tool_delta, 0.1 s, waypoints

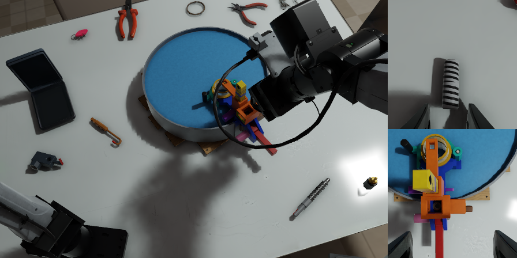R 104 562 368, -29 88 39, 81 1 58, 68. L -579 722 330, -51 71 48, 69 1 73, 31. Camera 737, -6 88 47, 100 7 0

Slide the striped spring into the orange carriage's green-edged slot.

R499500500500499500499 L505499502498501502501
